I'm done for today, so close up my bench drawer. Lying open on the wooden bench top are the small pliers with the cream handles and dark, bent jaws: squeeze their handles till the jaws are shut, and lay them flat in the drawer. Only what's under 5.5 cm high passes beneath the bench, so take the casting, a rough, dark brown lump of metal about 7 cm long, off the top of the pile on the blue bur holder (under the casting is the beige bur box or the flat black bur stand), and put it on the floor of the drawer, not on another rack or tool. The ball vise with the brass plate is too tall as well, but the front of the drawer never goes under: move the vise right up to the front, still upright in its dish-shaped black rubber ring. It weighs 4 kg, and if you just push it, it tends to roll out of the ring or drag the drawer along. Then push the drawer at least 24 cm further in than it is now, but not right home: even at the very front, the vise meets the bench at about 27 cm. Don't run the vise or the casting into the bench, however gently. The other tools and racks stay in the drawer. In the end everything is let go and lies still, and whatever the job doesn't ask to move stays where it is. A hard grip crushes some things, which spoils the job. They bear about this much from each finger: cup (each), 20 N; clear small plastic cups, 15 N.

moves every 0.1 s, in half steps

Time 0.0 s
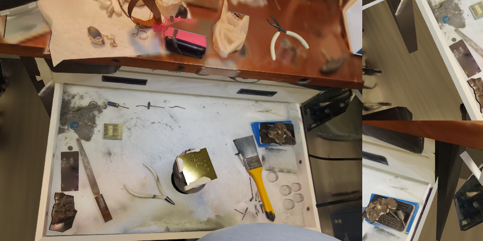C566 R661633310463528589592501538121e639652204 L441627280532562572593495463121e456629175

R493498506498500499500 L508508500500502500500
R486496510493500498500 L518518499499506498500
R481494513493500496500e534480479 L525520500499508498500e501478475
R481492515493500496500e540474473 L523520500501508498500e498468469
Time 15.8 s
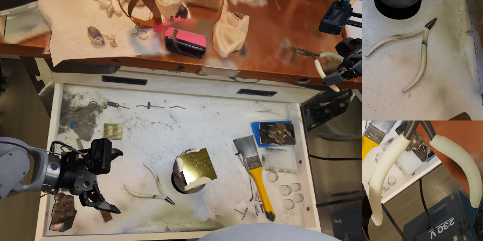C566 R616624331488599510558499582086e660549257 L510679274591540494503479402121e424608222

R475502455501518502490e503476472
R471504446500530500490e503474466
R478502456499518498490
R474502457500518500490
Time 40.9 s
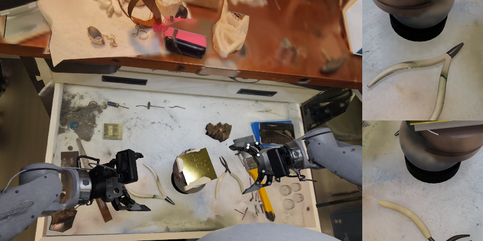C566 R580689285408531477475497597120e669612254 L526689277592537513519488403121e429618221

R485522504499496498500 L525516500503494497500
R484524502499494498500e475508532 L526518497503492497500
R484522502e475506532 L526518497501494498500
R485520506500494500500 L524516498502494499500
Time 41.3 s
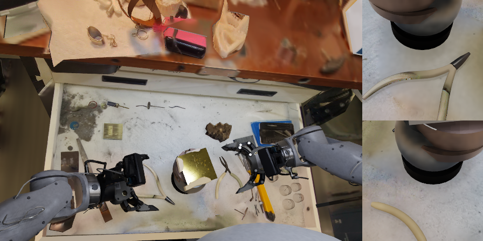C566 R576693285409532474472498596120e666614258 L530692277592536519524490403121e431622220

R485518506 L523516500502494499500
R486518504499496498500 L522514496501496498500
R488516501 L520514499501494498500
R490514501498498499500 L518512497
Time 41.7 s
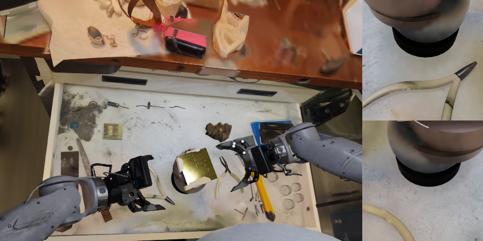C566 R574696287410532472470498595120e662616262 L534694278591534523527492404121e434625219

R492514500498498501500 L515510496502496499500
R492512502e482500519 L512510499
R494512502499498498500e482498519 L514510496500498500500
R494510502 L512508499500496500500
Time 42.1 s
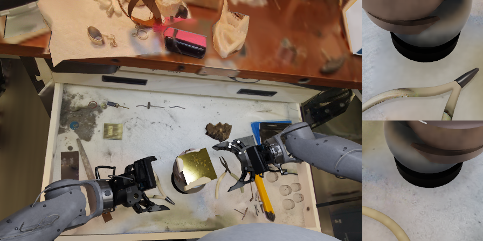C566 R572698287410532470468499595120e659616264 L537696278590534526530493405121e435628219

R495508503500498500500 L512508497
R494510502 L510508497499498498500
R496510499500498500500 L508508500
R496508499 L508506498502498499500
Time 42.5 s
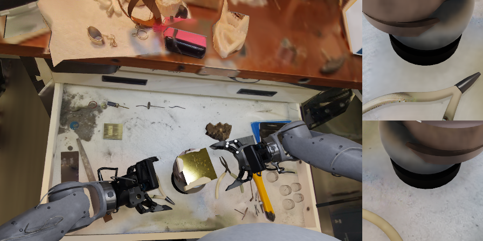C566 R571699287410532469467499594120e657617266 L538697278590533528531493405121e437629219

R496508501 L510506497
R496508501499498498500e487496514 L509506495
R496506501e487496514 L510506497499498498500
R497504503 L508506500
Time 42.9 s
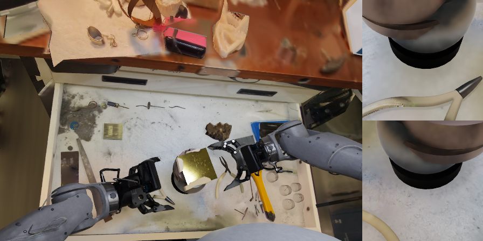C566 R570701287411533468466499594120e655617267 L540698278590533529532494406121e438630218

R497506503 L510506497502498499500
R496506501500498500500 L508504498
R496508499 L510504497499498498500
R496508501 L508506498
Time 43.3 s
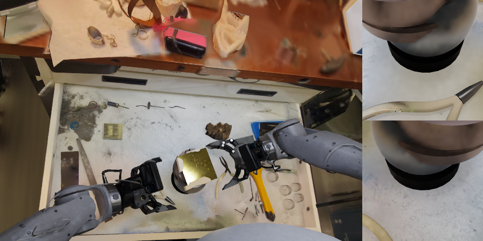C566 R569701288411533468465499594120e654618268 L541699278590532530534495406121e439632218

R498506499 L505504497
L503502497
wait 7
R492502500 L503504505498498507500
R483506498501500498500 L506508509495498514500
